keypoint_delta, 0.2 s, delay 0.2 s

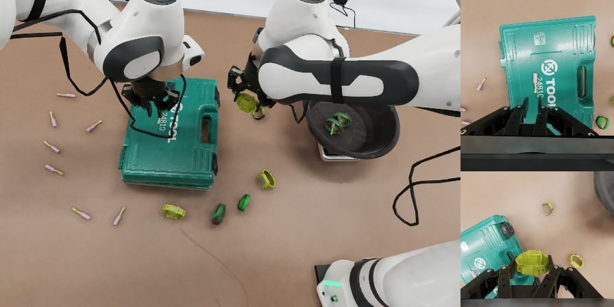R 179 666 475, 0 100 0, 92 0 -40, 62. L -59 696 435, 10 99 -1, 99 -10 -10, 23. Camera 851, 18 89 43, 98 -20 0

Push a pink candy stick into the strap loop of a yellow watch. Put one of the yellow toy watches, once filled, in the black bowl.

R500500500537500484463500517 L503519500504500499495501500
